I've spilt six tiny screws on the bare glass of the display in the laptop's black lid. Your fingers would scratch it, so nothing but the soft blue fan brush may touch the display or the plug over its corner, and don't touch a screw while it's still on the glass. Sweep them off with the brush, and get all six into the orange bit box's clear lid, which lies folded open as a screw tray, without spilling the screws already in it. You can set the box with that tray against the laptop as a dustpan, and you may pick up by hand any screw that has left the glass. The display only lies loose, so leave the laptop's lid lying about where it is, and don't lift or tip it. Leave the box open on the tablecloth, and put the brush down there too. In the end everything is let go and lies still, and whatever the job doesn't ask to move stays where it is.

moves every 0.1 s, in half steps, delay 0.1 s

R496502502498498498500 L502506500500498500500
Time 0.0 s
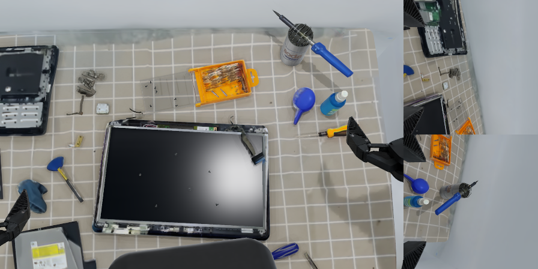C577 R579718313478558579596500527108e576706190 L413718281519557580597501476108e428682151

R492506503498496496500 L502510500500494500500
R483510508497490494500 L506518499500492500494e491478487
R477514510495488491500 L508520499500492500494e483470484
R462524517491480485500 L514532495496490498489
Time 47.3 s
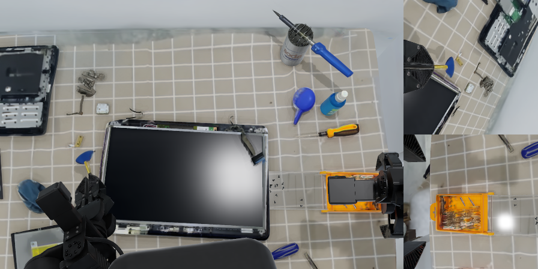C577 R590753274514599500500500600108e628643226 L443754284481571568588481544008e380682223

L450524493512506519493
L453526492512506517493e497502468
L444526501520508522493e500506462
L448528493512504519493
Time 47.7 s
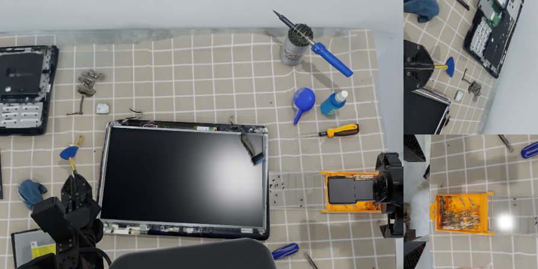C577 R590753274514599500500500600108e628643226 L433758285476559577592488537008e380682219

L464530495509504513493
L474530502509504511493
L478526498505502511493
L492524499e510514483
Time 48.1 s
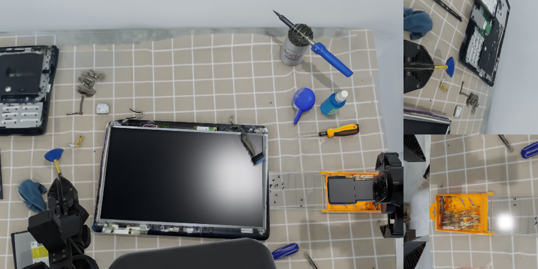C577 R590753274514599500500500600108e628643226 L425764284473551582594495535008e381684216

L496528500e510516479
L496530496
L496520498
L498516500
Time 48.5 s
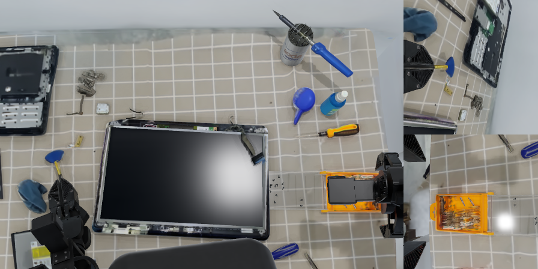C577 R590753274514599500500500600108e628643226 L425769284472550582594496534008e383687213

L498514500
L500514500
L500512500
L500512500e505506484
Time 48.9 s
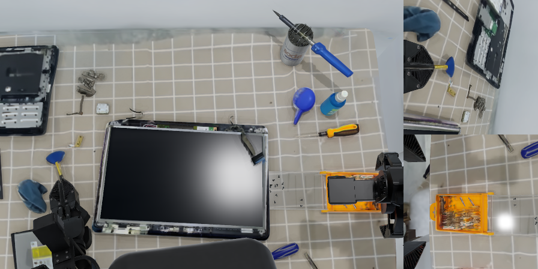C577 R590753274514599500500500600108e628643226 L424771284472550582594496534008e384689213

L500512498e506506482
L498512496
L500506498
hold
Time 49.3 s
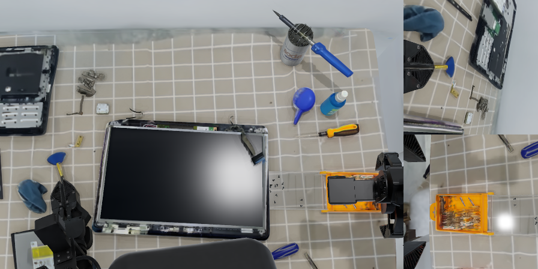C577 R590753274514599500500500600108e628643226 L424773284472550582594496534008e385690211

hold
hold
L502500502500502500521
L502500502500502500521
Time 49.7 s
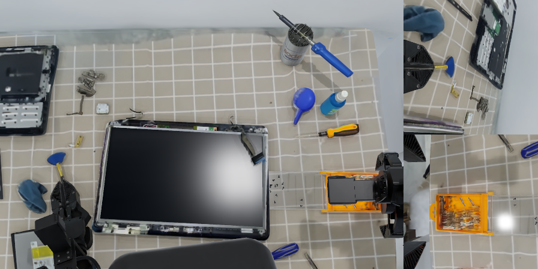C577 R590753274514599500500500600108e628643226 L425773284473550582594496534009e385690211

L498500500500500500518
L498500500500500500508
hold
hold
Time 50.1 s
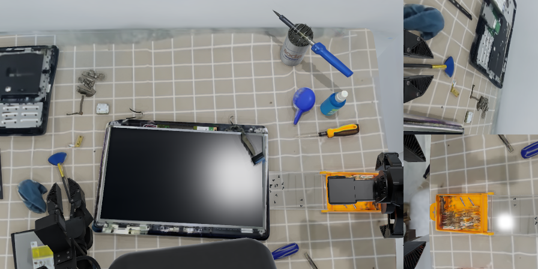C577 R590753274514599500500500600108e628643226 L425773284473550582594495534028e385690211

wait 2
L500488500
L500474500
L502450500
L502432502
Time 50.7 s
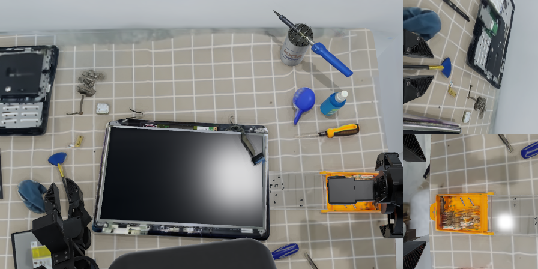C577 R590753274514599500500500600108e628643226 L424770284473550582594496534028e383687211

L504422502
L504422500e471458483
L504436500e480466480
L500452498
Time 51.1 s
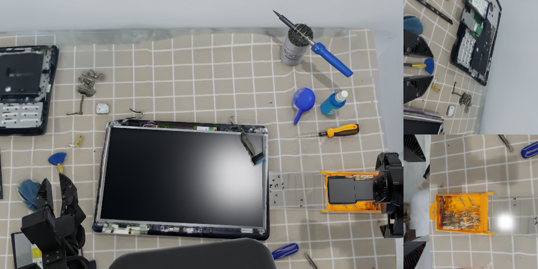C577 R590753274514599500500500600108e628643226 L424755284473550582594496534028e378680210

L502476498
L502492500
hold
hold
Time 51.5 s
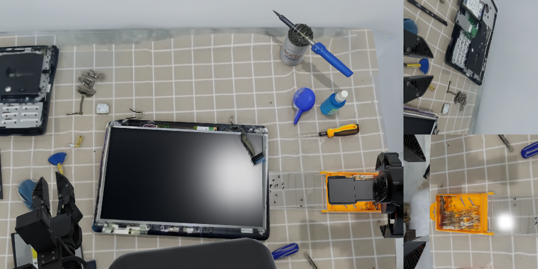C577 R590753275514599500500500600108e628643226 L424751284473550582594495534028e376677209

hold
hold
hold
hold
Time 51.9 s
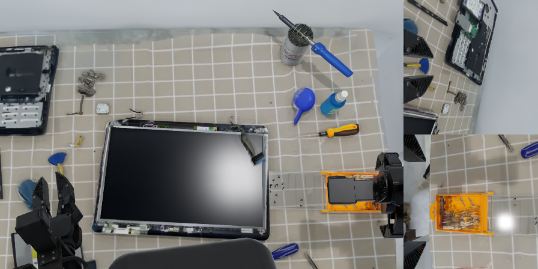C577 R590753275514599500500500600108e628643226 L424751284473550582594495534028e376677209

hold
hold
hold
hold
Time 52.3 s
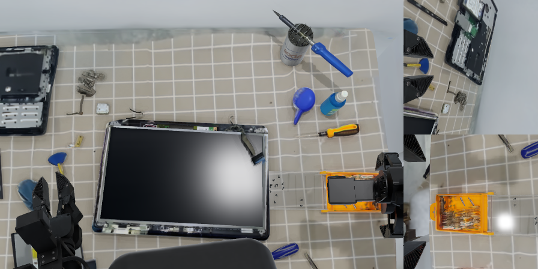C577 R590753275514599500500500600108e628643226 L424751284473550582594495534028e376677209

hold
hold
hold
hold
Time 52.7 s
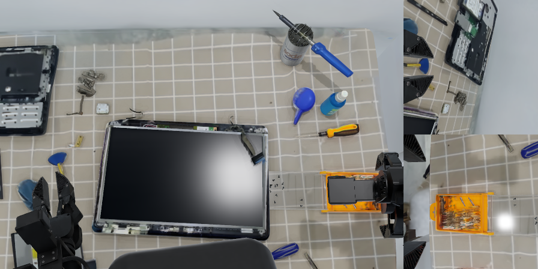C577 R590753275514599500500500600108e628643226 L424751284473550582594495534028e376677209

done
